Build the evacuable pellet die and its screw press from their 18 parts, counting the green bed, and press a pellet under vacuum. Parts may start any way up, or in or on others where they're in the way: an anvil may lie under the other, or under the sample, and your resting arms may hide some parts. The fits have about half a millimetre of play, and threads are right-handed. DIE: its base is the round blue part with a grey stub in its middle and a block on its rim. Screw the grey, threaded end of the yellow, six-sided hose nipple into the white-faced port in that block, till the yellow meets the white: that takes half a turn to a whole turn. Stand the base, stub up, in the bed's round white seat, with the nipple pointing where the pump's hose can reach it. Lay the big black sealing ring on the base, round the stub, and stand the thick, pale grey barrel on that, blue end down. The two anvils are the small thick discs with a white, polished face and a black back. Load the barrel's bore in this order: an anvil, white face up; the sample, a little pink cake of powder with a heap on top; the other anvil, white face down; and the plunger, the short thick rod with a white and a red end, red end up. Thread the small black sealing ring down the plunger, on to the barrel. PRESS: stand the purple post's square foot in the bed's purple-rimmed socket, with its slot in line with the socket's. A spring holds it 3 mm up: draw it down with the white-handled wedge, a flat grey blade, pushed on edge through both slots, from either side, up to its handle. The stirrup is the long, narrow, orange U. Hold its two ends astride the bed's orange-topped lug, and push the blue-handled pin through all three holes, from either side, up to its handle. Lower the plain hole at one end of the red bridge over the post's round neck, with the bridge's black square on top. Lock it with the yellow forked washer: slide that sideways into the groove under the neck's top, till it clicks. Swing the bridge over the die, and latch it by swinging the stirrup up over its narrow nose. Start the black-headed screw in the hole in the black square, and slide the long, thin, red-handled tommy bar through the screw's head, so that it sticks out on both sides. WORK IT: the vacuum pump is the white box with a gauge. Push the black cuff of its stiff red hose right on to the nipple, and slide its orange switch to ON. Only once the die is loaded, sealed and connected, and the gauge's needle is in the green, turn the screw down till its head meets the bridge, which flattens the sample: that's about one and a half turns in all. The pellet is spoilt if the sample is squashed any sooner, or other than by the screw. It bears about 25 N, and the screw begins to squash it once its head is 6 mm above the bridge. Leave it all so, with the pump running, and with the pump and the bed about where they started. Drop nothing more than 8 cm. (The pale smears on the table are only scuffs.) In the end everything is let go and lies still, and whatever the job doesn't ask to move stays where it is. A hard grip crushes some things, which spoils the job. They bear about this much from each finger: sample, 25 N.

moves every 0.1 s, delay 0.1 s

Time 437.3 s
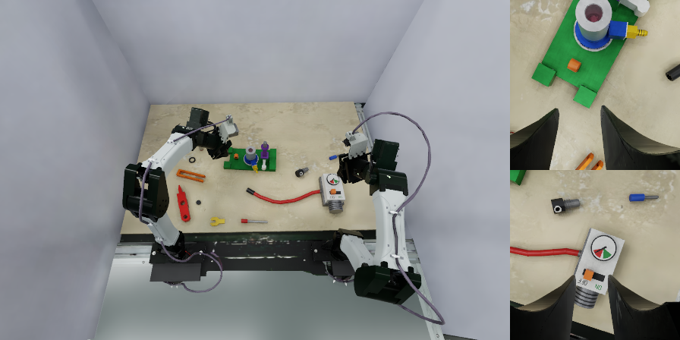C561 R573688355476570567594499535031 L464706391562572531539507408042

L469503459500506499500
L476500467500505498500
L477500468500505498500
L479503464500505497500
L475508455499506497500
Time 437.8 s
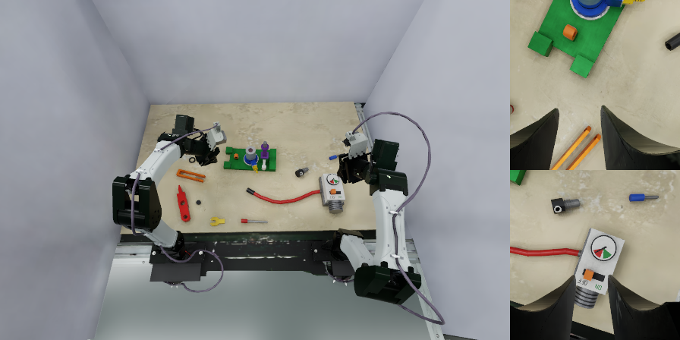C561 R573688355476570567594499535031 L454708381561573531537508407042

L482505462499505497500
L483504463500505496500
L486507460500505496500
L483512450499505496500
L487508460499504496500
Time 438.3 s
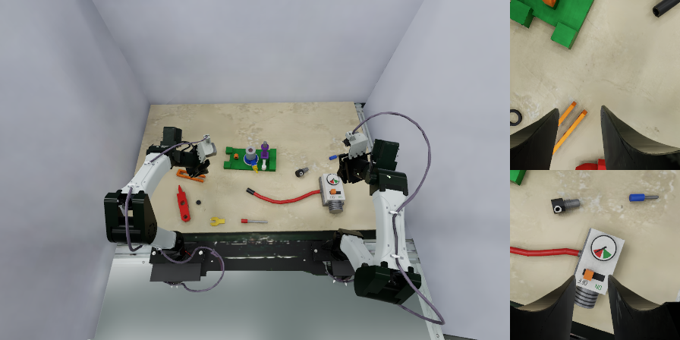C561 R573688355476570567594499535031 L444711369561573530536508407042

L490507460501505495500
L493511458501505494500
L493516452500505494500
L494516451500504494500
L498514456501504494500
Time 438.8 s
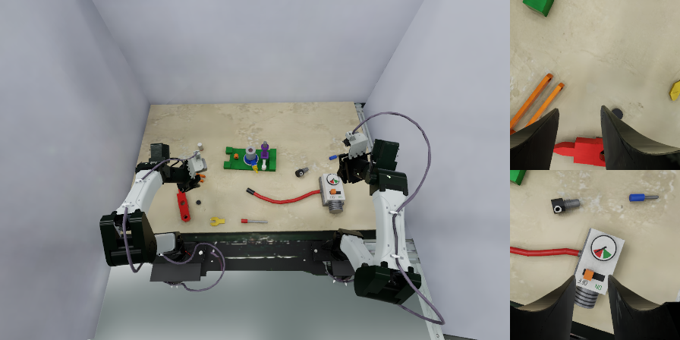C561 R573688355476570567594499535031 L438715357562572532536510407042

L502512464500504493500
L505515471499504493500
L507516477498504494500
L508516480498504494500
L507515485499504495500
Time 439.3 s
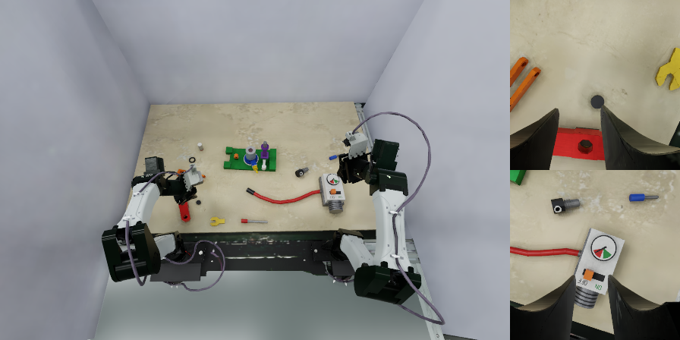C561 R573688355476570567594499535031 L436721349563571530535509407042

L507512491500503495500
L507511492500503495500
L507512492499502494500
L507512492499502494500
L508510491499502494500
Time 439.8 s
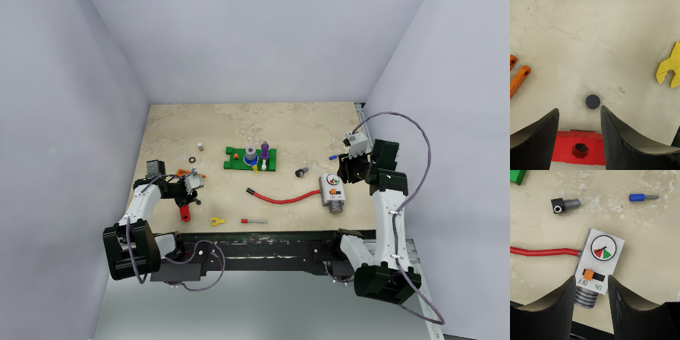C561 R573688355476570567594499535031 L436724348563571530534509406042

L508509491499502494500
L508508492499502495500
L508509491498502495500
L507509490498502495500
L507508490498502495500
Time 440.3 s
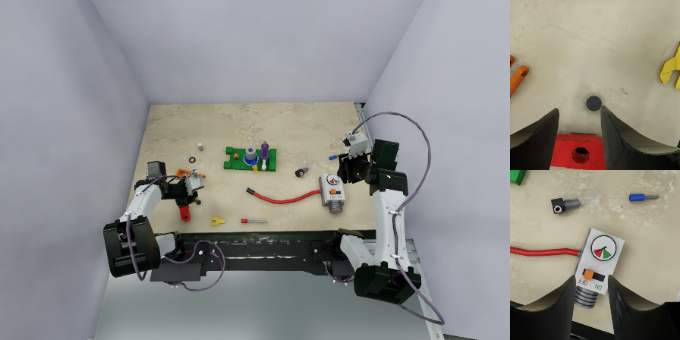C561 R573688355476570567594499535031 L436726349563571530534509406042

L507506490498502495500
L507505490498502495500
L507504490498501495500
L507504489498501495500
L507504489498501495500
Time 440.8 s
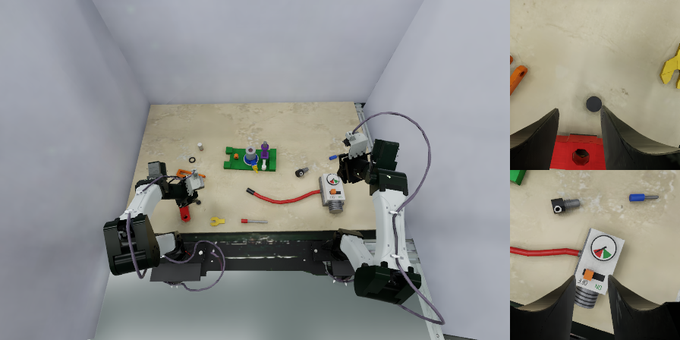C561 R573688355476570567594499535031 L436726349563571530533510406042

L507504489498501494500
L507504489498501494500
L507504489498501495500
L508504489498502494500
L508504489498502494500
L507504489498502495500
L508504489498502495500
L508503489498501494500
L508503489498501494500
L507503489498501494500
L508503489498501494500
L508503489498501494500
L508503489498501494500
L508503489498501494500
L508503489498502494500
L507503490498501495500
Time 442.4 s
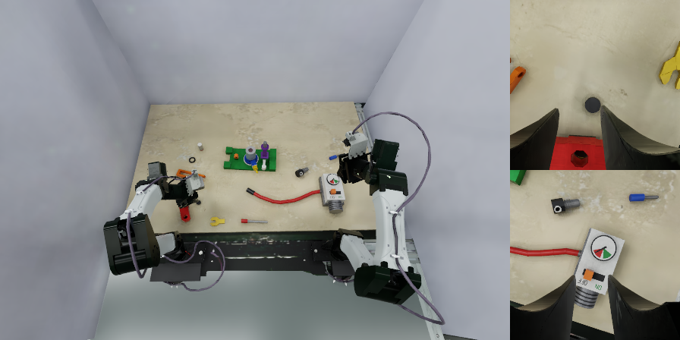C561 R573688355476570567594499535031 L437727348565570529533508406042

L505500494499501497500
L504500495
L503500495
L503500495
L503505496498501498500
L503509495497501498500
L503510496496501499500
L502511496496501499500
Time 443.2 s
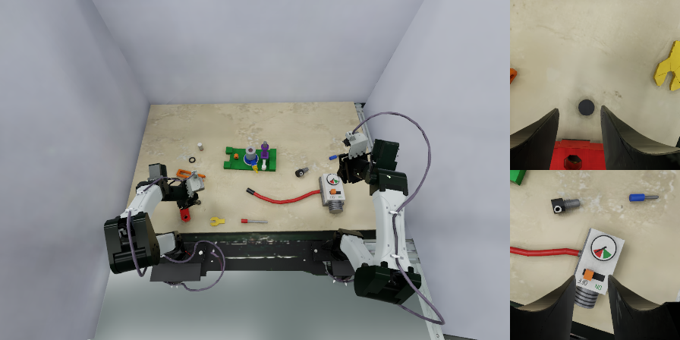C561 R573688355476570567594499535031 L437729347566570527533505406042

L502510498497501499500
L502509498497501500500
L502508497497501500500
L502508497497501500500
L502508496497502500500
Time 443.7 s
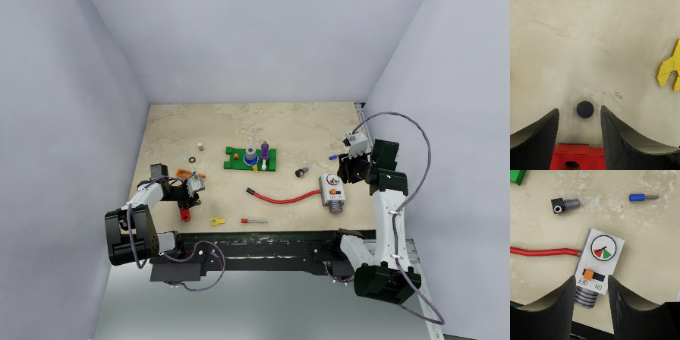C561 R573688355476570567594499535031 L437731347567570525533503406042

L502508495497502500500
L502506495
L502504496
L502503496
L502503496
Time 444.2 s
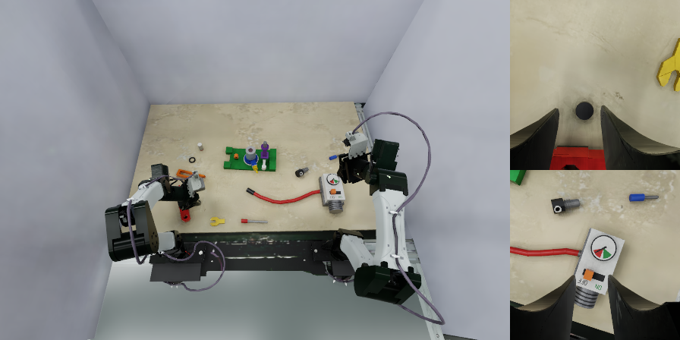C561 R573688355476570567594499535031 L437733347567570524533501406042

L502503495
L502503495
L502503496
L502503495
L502503496
L502503495
L502503496
L502503495
L502503496
L502503496
L502503496
L502503496
L502503496
L502503496
L501502496
L500502497
L500501498
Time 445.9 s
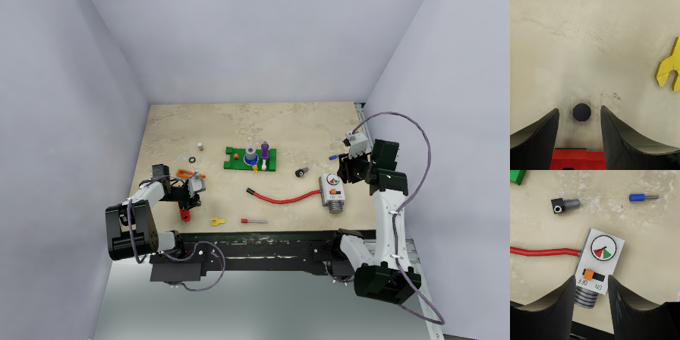C561 R573688355476570567594499535031 L438733347567570523531501405042

L500501498
L500501498
L500503498
L500504498498500501500
L500505499
L499505500
L498504501
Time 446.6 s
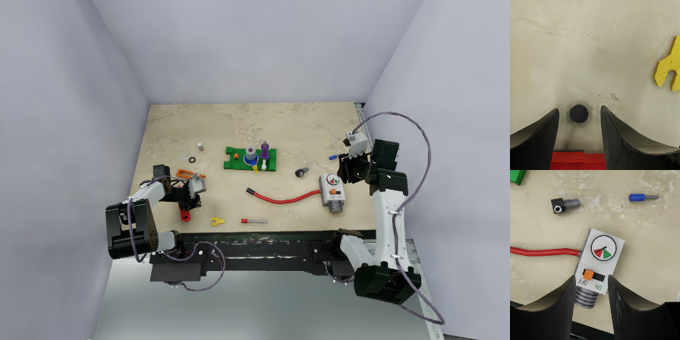C561 R573688355476570567594499535031 L438734346568571521531499405042

L498503501
L498502500
L498501500
L498501499
L498501499
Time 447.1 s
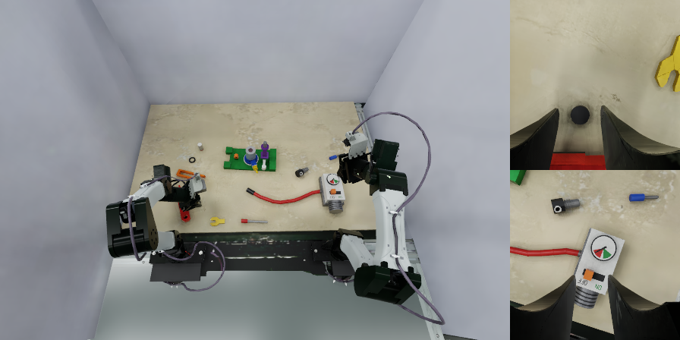C561 R573688355476570567594499535031 L438735346567571521531500405042

L498501499
L498501499
L498501499
L498501499
L498501500
L498501500
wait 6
L500500500500501500466
L500500500500501500466
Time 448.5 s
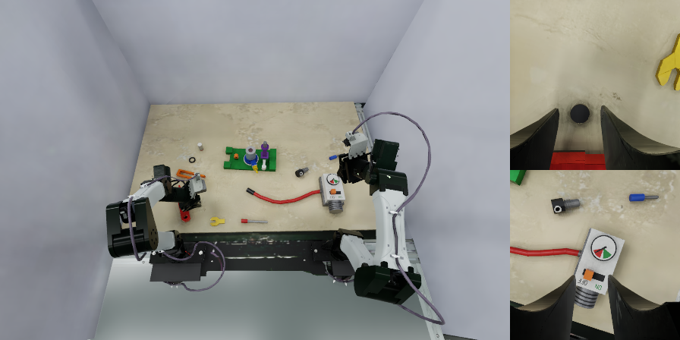C561 R573688355476570567594499535031 L438735346567571521531500405033

L500500500500501500476
L500499501500500500490
L500499501500500500490
L500499501500500500490
hold
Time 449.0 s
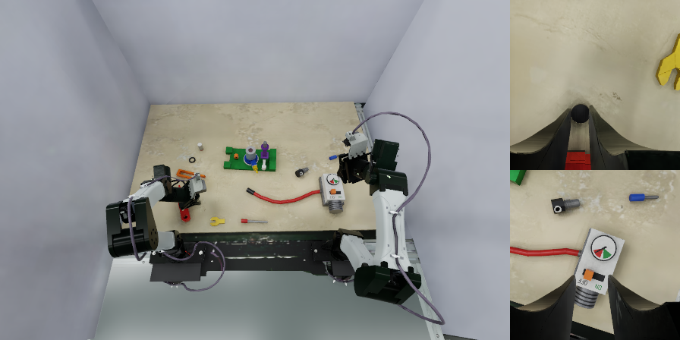C561 R573688355476570567594499535031 L438735346567571521531500405019

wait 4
L500487502504498499490
L499474503507496499490
L502460514508495499490
L506451524507494499490
L511456535503496499490
L515465539
L516474538497498500490
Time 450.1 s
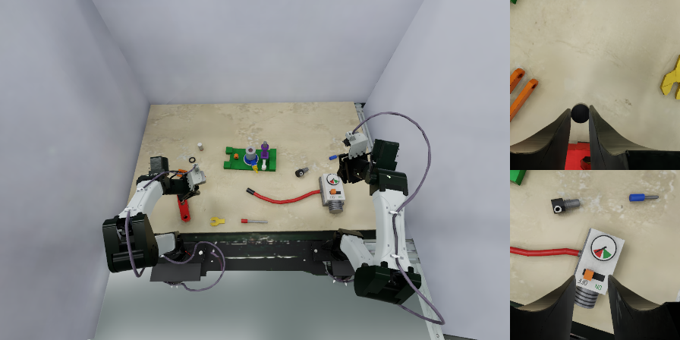C561 R573688355476570567594499535031 L440720355566569530533509406019

L510485526496497500490
L512484528498497501490
L515483530500497501490
L521479538
L515482532
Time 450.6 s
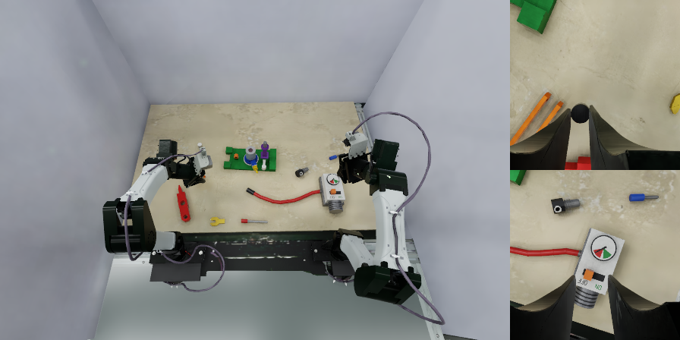C561 R573688355476570567594499535031 L446715365565572525532505405019

L516482533502497500490
L520482534502497499490
L528480539502498499490
L522483532503498499490
L522483531503497499490
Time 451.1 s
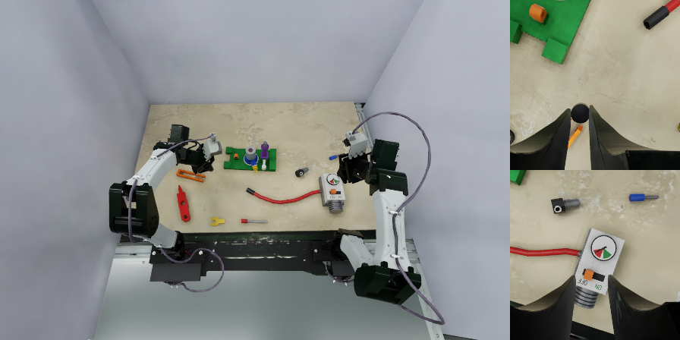C561 R573688355476570567594499535031 L455711376565572524532503405019

L525483531503496499490
L533480536503497498490
L527483529504498498490
L527484528504497498490
L529484528504496498490
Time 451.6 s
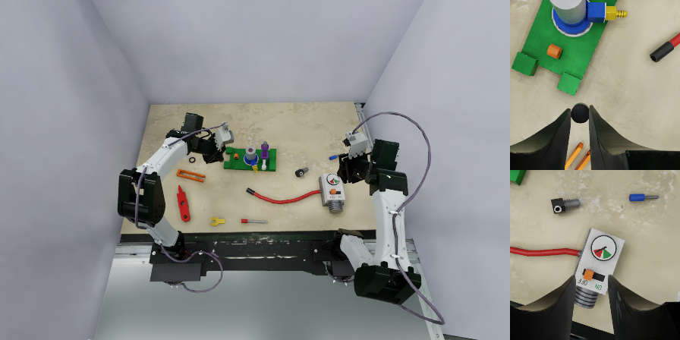C561 R573688355476570567594499535031 L464708384565572524532503405019

L537481533504497497490
L531483528505497497490
L531484526505497496490
L533484525504496496490
L539482528505497496490
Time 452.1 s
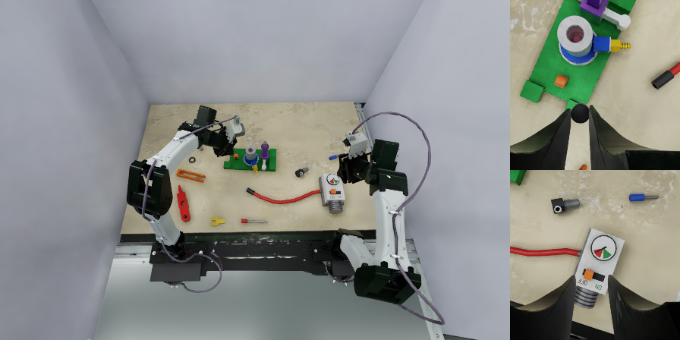C561 R573688355476570567594499535031 L475706390565572524533501406019

L544482528505498496490
L541483524505497495490
L530485520505497496490
L524491517504497496490
L520495516503497497490
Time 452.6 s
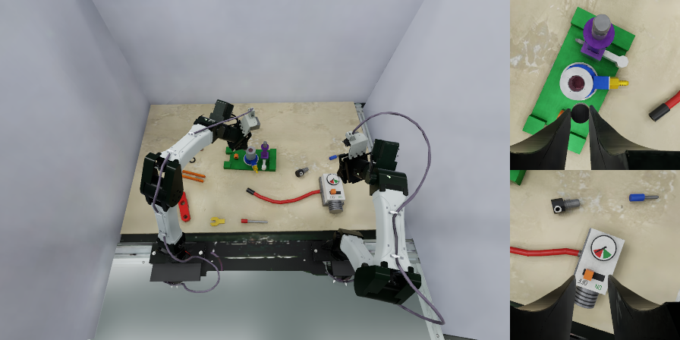C561 R573688355476570567594499535031 L489705395566571524533501406019

L517495516504497497490
L514498515504498497490
L510497513504498497490
L508496514505498497490
L507497513505499498490
